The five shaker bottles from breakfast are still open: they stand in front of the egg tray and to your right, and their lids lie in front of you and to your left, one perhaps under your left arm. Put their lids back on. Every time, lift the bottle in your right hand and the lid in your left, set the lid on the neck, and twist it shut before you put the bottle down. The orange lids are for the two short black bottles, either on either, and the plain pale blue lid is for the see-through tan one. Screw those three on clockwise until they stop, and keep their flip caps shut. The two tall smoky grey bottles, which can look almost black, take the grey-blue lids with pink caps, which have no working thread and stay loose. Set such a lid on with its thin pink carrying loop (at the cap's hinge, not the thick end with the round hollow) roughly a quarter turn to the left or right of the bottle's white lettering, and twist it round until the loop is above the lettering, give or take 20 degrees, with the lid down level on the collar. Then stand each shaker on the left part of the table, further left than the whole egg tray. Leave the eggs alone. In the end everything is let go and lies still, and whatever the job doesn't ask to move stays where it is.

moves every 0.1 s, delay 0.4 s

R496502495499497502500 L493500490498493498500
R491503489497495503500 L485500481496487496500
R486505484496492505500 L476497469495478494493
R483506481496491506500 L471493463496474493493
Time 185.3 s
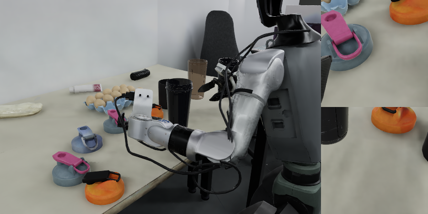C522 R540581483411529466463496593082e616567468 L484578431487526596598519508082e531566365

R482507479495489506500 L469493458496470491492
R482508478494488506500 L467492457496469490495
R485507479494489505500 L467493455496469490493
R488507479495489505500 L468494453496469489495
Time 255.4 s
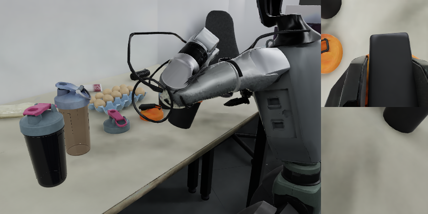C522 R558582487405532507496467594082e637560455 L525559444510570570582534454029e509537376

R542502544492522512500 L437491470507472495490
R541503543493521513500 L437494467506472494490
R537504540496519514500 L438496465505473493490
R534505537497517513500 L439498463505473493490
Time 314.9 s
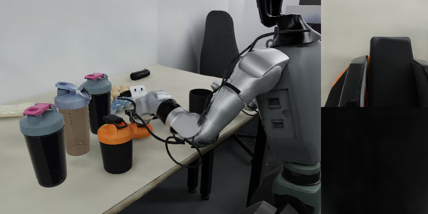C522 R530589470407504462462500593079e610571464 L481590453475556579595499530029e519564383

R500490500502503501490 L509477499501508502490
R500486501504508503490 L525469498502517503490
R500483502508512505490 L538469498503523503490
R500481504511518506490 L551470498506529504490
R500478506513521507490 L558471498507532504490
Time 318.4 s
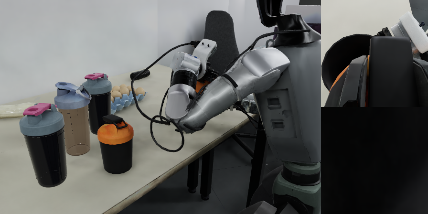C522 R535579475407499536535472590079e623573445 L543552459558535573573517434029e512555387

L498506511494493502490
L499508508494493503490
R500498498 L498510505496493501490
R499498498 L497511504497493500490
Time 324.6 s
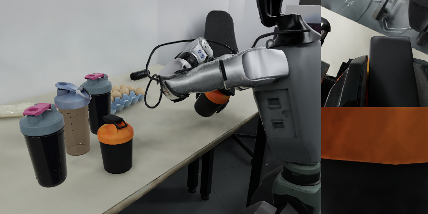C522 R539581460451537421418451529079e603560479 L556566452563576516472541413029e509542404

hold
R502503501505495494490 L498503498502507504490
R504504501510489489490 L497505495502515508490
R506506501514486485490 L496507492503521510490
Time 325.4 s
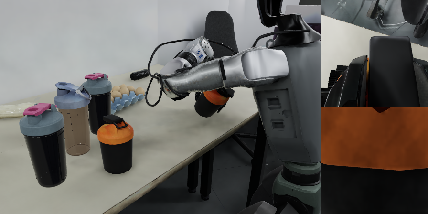C522 R540583461462549422411457517079e600557481 L555568452559580511460541418030e509541406

R499499496 L502501495499503501490
R499498498 L502500496499503500490
R499497498 L502500496499503500490
R498497498 L502500497
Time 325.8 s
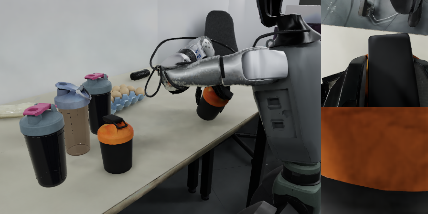C522 R542585462477562425405469503079e596552483 L553569451554584505445540427030e509539408

R499497498 L501500497
R499498499 L501500498
R499498499 L502500499
R499499499 L501500499
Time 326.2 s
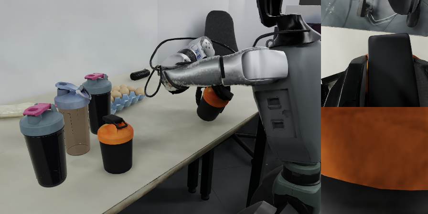C522 R542585461477562425405469503078e596552483 L553569450554584505444540427030e509539408

R498499499
R498499500
R498499500
hold
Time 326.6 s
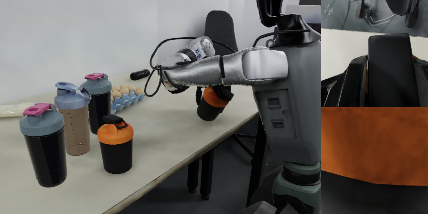C522 R542585461478562425405469502078e596552483 L553569450553585504443539428030e509538408

hold
R501500501503497496490 L499502499501506503490
R502501502507493491490 L498504497503511505490
R503502501506494491490 L497505497502510505490
R503504501503498494490 L498505497501506504470e500494502
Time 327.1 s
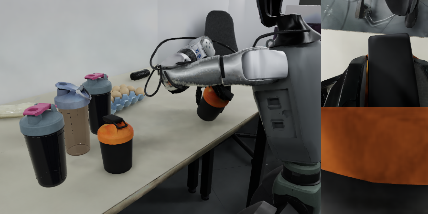C522 R542585461478562425405469502078e596552484 L553569450553585503443539428030e509538408

R502503500 L499503500500502502470e500494501
L500502500500501501470
Re500496502
Re500496502
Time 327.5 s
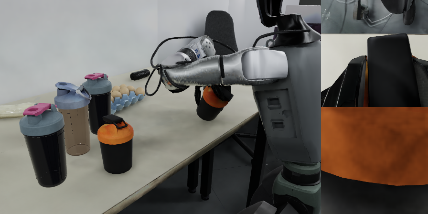C522 R542584461487567427403475494079e593550484 L553570449551586501436538434031e509538409

hold
hold
hold
hold
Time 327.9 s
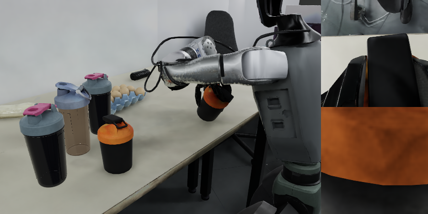C522 R543585461488568428403477494078e593550484 L553570449549587500433537435031e509537409

R499500501500500500514
R499500501500500500505
hold
R498500503 L500499501501499499472
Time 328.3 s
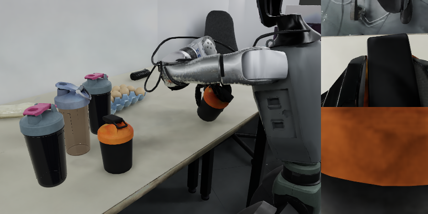C522 R543585461488568428403477494078e593549484 L553570449549587499433537435031e509537409

R499500502 L500499501501499499472
L500499501500499499472
R499501502 L501496499
R499502503 L501494496
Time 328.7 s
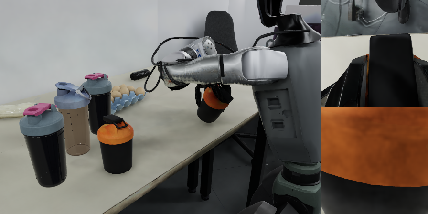C522 R543585461489568427403477493081e593549484 L553571448548588499432536436029e509537409

R499502503 L502494496
L502496497e498492498
Re500496502 L502497499e499493499
Re501496502 L502499498
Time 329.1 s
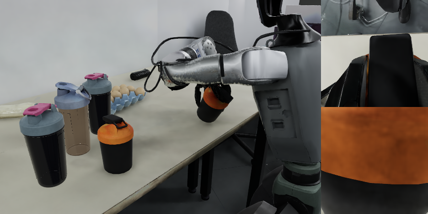C522 R543585461488568427403477494082e593549484 L553571448548587499433536435029e509536409

L502500497
L502500498
hold
hold
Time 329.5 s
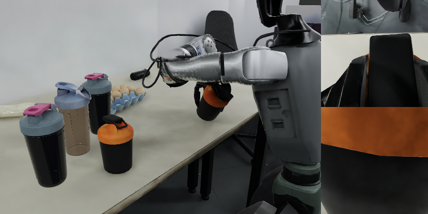C522 R542585462489568428403477494082e592549484 L553569448548588500434536435029e509535409

hold
hold
hold
hold
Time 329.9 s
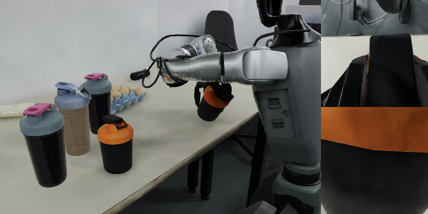C522 R542585462489568428403477493082e592548484 L553569448549587499434537435029e509535408

R500503502 L501494495
R499505504 L503488490
R498507506 L505483486
R498508505 L506481484e496479488
R498506504e493493501 L497483487499491501490e496477482
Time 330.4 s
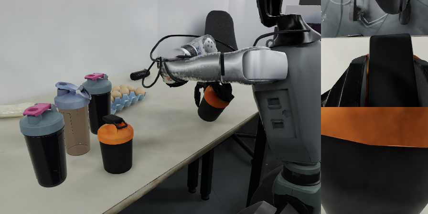C522 R542585462489568428403477494082e592548484 L553569447549587499433537435029e509534408

R499503502e496490503 L489488489497483502490
L481492493495474503490
R502502498 L476491497495470504490
L472491500494468504490
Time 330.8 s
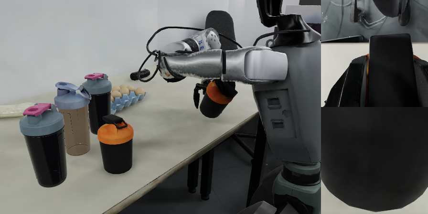C522 R542588464488568428403477494082e590549484 L554563443548588501434537435029e507530404

L471492501494467504490
Re498492502 L470493502494467503490
Re498491503 L468494502494466502490
L467495503494466501490
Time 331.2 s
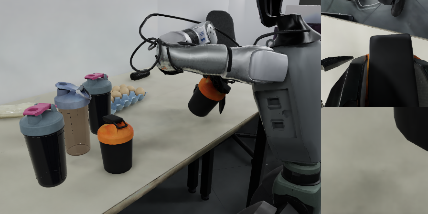C522 R542588464489568428403477494082e589547484 L547560440543590510454531416029e506523395

R501502500 L466496503494466500490
L464496504495465499490
L463497505496464499490
L462497505497464498490
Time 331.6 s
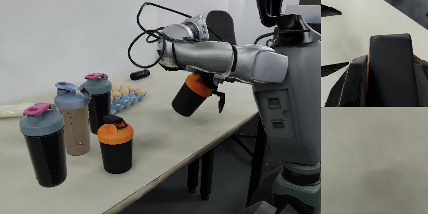C522 R542588464489568428403477493082e589545485 L537557441534592519488524404029e507519389

L461497505497464498490
Re498492502 L460497505498464497490
Re497491502 L460497505499464496490
L460498505501464496490
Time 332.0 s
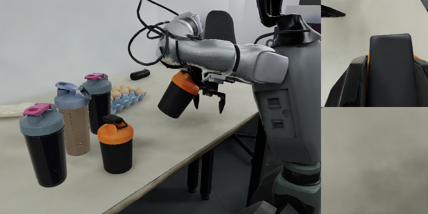C522 R542588464489568428403477494082e589545485 L527556442525593525526518405029e508517387

R502502501 L459498505502465496490
L459499504503465495490
L459501504504465495490
L459501503506465495490
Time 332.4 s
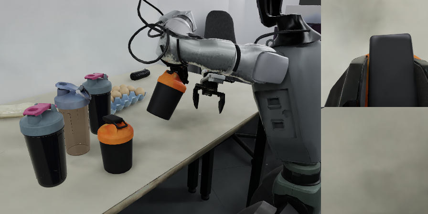C522 R542588464489568428403477493082e588543485 L514555444517593532563514423029e508517386

L459500503508466496490
L458500500510467496490
Re498493501 L459500500511467496490
Re498492501 L459500498514468496490
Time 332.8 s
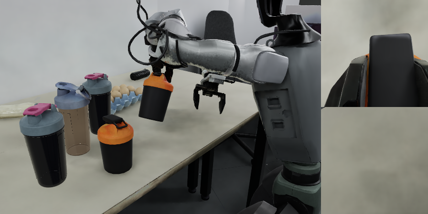C522 R542588464489568427403477493082e588543485 L502555445508592539588512455029e508518387

L458500496515468497490
L460501493517471498490
L461501492519472499490
L466501490519477500490
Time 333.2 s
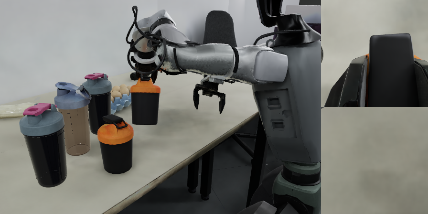C522 R542588464489568428403477493082e588542485 L488557445495587549599509493029e507522386

L472499493518481502490
L478499494515486503490
L484501496512489502490
L490504498509494503490
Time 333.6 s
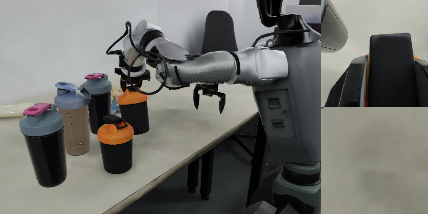C522 R542588464489568428403477493082e587541486 L476562442480579558596504528029e507528382

L495507500506497503490
L497506500504499503490
L498505499
Re498494501 L502506492501500501490
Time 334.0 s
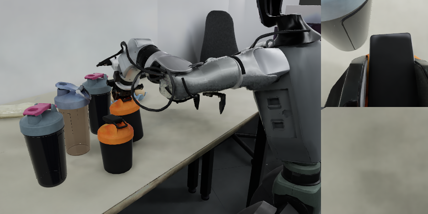C522 R542588464489568427403477493082e587541486 L470566439469571564589498545029e508532376

Re498494501 L505507486500500501490
L507507483501499501490
L507506483501499502490
L504506488
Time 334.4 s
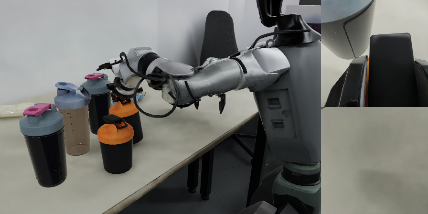C522 R542588464489568427403477493082e587541486 L469567440466565568589498546029e510534373

L502506492
L500507494497499499490
L500507494497499499490
L500508494497499498490
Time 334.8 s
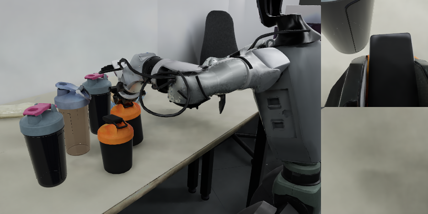C522 R542588464489568428403477493082e586540486 L471567436465561571589498546029e512532368

L500507494497499498490
L500507494497499499490
L500506495497500499490
L500506496
